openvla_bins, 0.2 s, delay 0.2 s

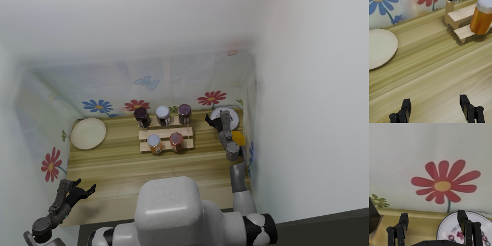R 159 -47 1207, -23 -71 67, 97 -23 10, 72. L -455 282 1055, 27 -45 85, 95 27 -16, 72. Camera 1267, -2 -45 -89

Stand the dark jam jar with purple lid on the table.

121 128 122 126 121 112 255 128 128 128 128 128 128 255
